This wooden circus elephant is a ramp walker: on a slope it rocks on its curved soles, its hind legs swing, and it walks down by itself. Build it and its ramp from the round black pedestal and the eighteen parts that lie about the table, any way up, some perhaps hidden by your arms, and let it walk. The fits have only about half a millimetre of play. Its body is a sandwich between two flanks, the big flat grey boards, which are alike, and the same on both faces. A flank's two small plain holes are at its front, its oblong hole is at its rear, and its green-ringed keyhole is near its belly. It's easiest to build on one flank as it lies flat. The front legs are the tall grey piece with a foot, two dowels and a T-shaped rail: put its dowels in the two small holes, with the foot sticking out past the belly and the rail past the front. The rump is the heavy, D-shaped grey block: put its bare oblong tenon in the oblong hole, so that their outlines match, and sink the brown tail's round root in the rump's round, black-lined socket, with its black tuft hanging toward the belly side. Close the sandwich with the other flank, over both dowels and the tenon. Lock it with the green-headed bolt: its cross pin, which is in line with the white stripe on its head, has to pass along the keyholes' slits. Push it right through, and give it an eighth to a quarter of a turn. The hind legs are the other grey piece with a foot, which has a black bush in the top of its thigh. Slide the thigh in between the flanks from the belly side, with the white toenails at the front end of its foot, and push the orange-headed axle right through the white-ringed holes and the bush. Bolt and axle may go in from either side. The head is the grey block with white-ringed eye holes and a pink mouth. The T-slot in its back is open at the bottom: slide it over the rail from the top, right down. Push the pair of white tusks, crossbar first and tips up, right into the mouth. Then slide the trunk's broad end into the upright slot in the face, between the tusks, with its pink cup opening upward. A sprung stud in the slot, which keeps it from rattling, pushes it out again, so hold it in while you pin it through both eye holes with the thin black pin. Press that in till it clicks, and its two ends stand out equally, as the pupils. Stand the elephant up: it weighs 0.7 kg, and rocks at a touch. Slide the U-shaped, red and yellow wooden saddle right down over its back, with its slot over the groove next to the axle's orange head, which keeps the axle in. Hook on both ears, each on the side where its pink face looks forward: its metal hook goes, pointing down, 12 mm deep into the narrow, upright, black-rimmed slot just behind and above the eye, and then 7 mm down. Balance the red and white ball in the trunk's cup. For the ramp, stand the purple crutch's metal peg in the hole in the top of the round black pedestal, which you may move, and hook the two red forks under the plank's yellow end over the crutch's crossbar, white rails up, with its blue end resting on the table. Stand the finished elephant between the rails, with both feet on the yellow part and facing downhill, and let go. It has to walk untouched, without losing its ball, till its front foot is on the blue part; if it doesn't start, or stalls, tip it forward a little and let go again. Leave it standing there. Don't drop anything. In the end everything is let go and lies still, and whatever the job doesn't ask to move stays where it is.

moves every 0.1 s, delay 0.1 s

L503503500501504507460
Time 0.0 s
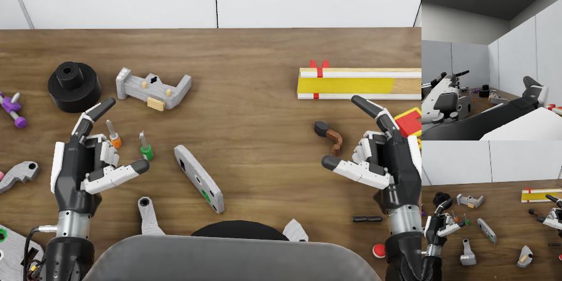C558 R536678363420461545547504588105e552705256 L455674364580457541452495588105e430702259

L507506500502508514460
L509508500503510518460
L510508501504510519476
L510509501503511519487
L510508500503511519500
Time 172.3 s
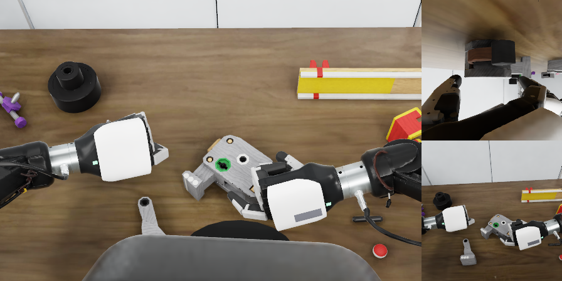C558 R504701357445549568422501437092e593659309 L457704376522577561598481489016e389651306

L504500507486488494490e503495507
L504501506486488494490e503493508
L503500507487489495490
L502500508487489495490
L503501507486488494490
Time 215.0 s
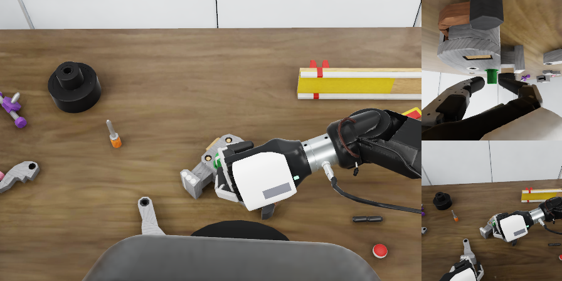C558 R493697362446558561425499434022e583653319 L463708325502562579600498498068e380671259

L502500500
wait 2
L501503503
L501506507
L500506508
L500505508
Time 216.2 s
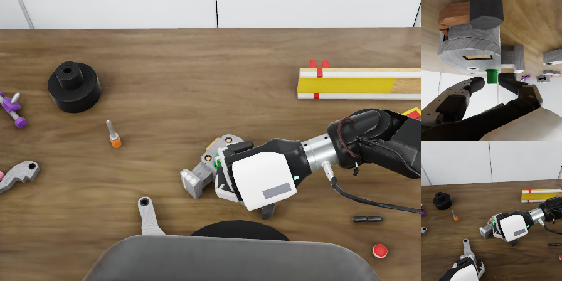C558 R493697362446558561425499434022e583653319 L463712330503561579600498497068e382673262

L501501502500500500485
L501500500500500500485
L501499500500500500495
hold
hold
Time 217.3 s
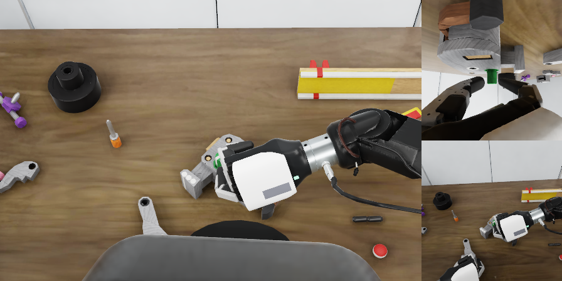C558 R493697362446558561425499434022e583653319 L463712330503561579600498498052e382673262

hold
L500501500500500500486
L500500500500500500486
L500500500500500500489
L500501500500500500489
L500500500500500500489
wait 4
R514496502500505500500 L500490500
R529492504500510500500 L500480500
R536492505500512500500 L500473501
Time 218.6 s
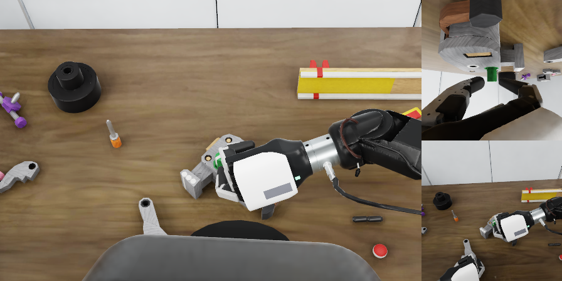C558 R497694362448557564422499437022e587652317 L463710329503563578600498497052e381672264

R539494504500513500500 L505468503504506499490
R538493502500513500500 L511466503504510499490
R536492502500512500500 L512467504504512499490e489476528
R537492503500512500500 L514472504505513499490e492478529
R538492503500513500500 L515480503506514499490
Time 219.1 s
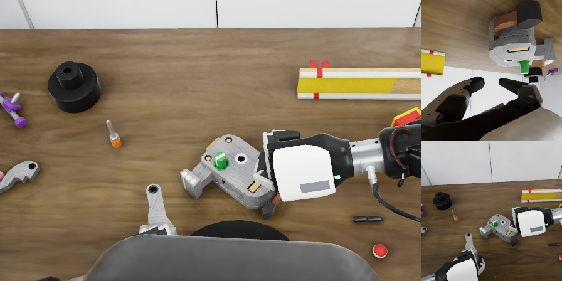C558 R514690364462557573411500455022e601648308 L468697330515560579599497483052e378665271

R537493503499513500500 L515485503505513499490
R537493503499513500500 L515491503504513499490
R538492503500513500500 L515495504504514499490e502490524
R537492503500512500500 L514498503503513499490e503491523
R523497501500508500500 L517504504504515499490
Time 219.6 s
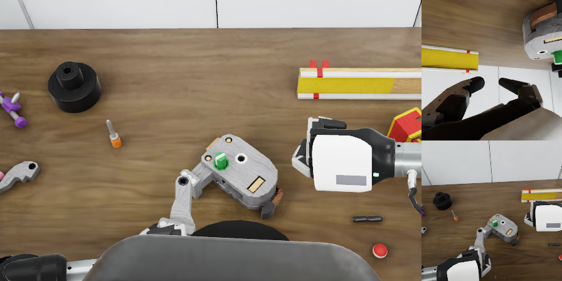C558 R530686365477556579404499472022e610644299 L475693329533556576593496463052e378661280

R509500500500503500500 L521510504506518498490
R501502499 L520521504505516498490
R500502499 L516526504503512499490
R501502499 L512526504502509499490
L509517503502506499490
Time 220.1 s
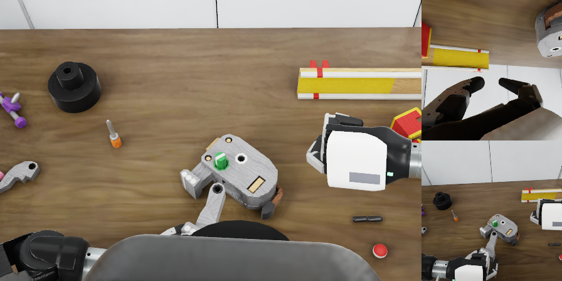C558 R534685365481556580403499477022e612643296 L483701329552551569580498441052e384664288

L505514503502502499490
L503512502
L502512500
L501511499
L501509500
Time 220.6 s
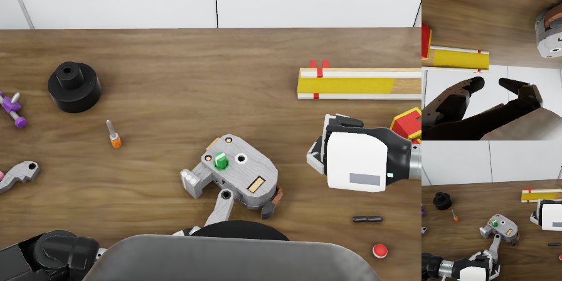C558 R534686365481557580403499477022e612643296 L484709330554550568579498438052e388668289

L501508500
L501507500
L501505499
L502502502
L503500504
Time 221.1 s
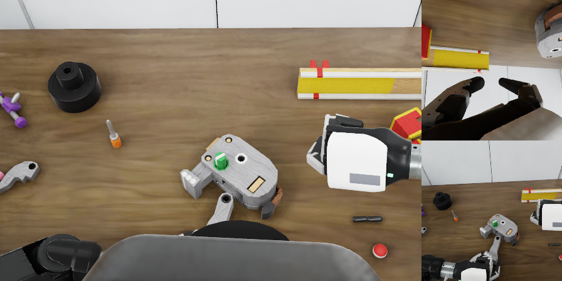C558 R534686365481557580403499477023e612643296 L484712331554550568579498438052e389670289

L503499503
L501499502
hold
hold
L501500503501501500490
L502500505502502500490
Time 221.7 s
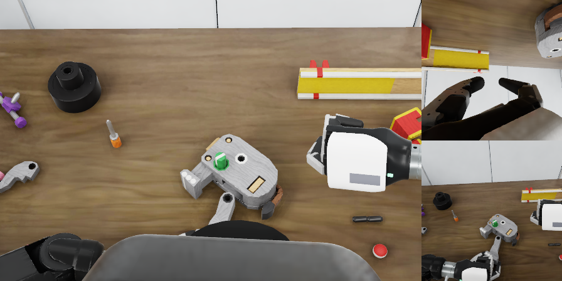C558 R534686365481557580403499477023e612643296 L485712331555550567578498438052e390670289

L502501505
L502501505
L501499504
L499497504500499501490
L500500502
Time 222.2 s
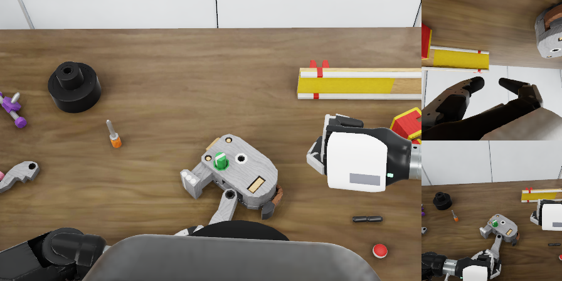C558 R534686365481557580403499477023e612643296 L486712333556549567578499437052e391670291

L501503500
L500500502
L499497504
L500499503
L502502501
L501501502
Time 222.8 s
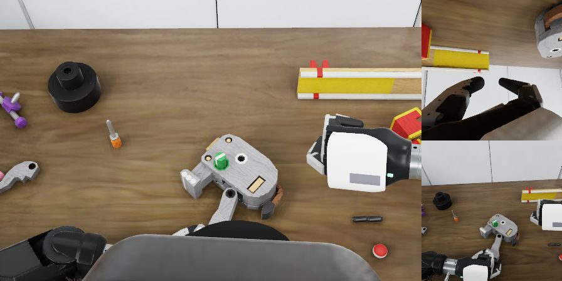C558 R534686365481557580403499477023e612643296 L486712333555549567578499437052e391670291

L500499504
L499499503
L499499503
L499499502
L500499502
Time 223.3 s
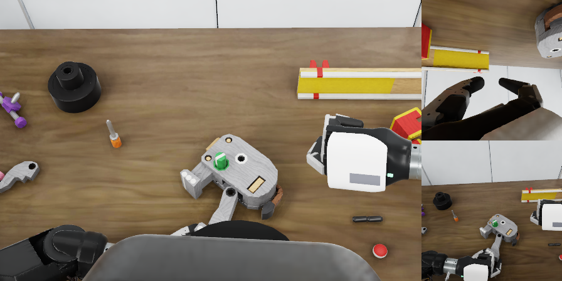C558 R534686365481557580403499477023e612643296 L486712334555549567578499437052e392670292

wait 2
L502499508
L505499515
L507499520
L508499519
L506500512
L505500510
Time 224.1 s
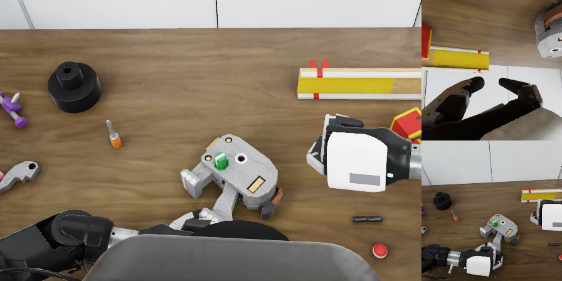C558 R534686365481557580403499477023e612643296 L488712341554549568578499438052e395670296

L505500510
L505500511
L504500508
L503500507500501500490
L503500507
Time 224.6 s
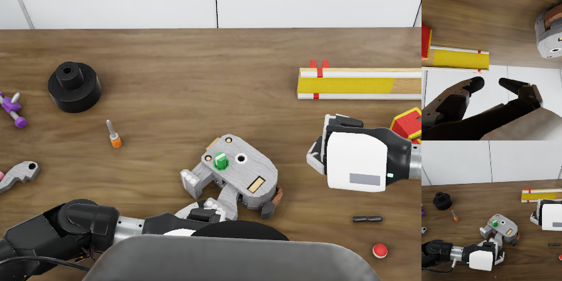C558 R534686365481557580403499477023e612643296 L490712345555549568578499437052e398671299

L503500508
L503500508
L503500505
L502500503
hold
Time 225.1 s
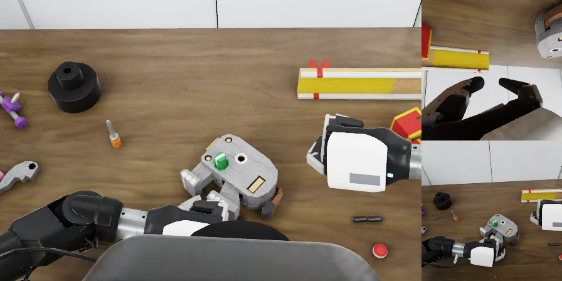C558 R534686365481557580403499477023e612643296 L491712348555549567578499437052e400671301

hold
hold
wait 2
L500500499499500499514
L500500499499500499509
hold
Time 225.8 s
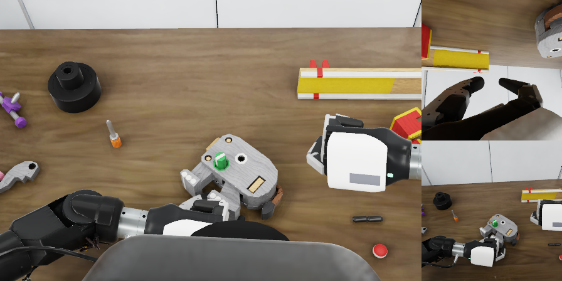C558 R534686365481557580403499477023e612643296 L491712348555549567578498437052e400671301

hold
hold
hold
L502499499500500500511
L504500498500500500511
L500497495500500500506
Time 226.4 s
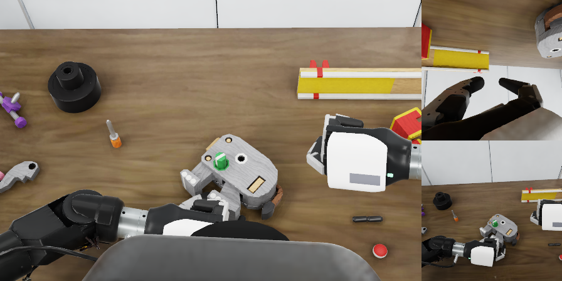C558 R534686365481557580403499477023e612643296 L491712348556549567578498437054e400671301

L496496492
L494496491
L492498493
L493498494
L493498494
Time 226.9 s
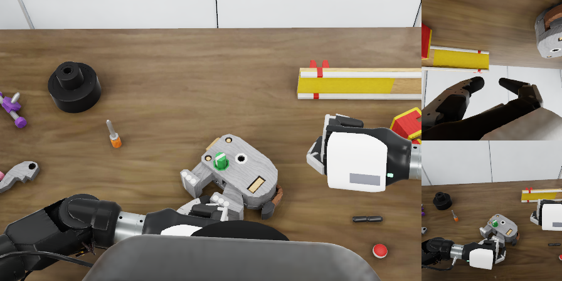C558 R534686365481557580403499477023e612643296 L490709344557548567577498436056e397670299

L493498494
L494499495
L496500497
L497501499
L498502500
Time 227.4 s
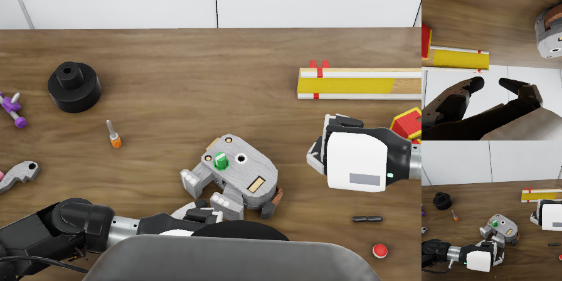C558 R534686365481557580403499477023e612643296 L489708342557548567577498436056e395669298

L497502501
L497502501
L498502500
hold
hold
hold
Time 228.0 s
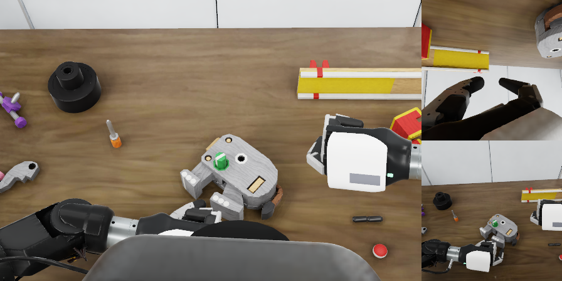C558 R534686365481557580403499477023e612643296 L488708342556549567577498437056e394668298

hold
L493483506502493500479
L486466512504486500479
L482461515505482499490
L482467515505482499500
L482477514503481499500
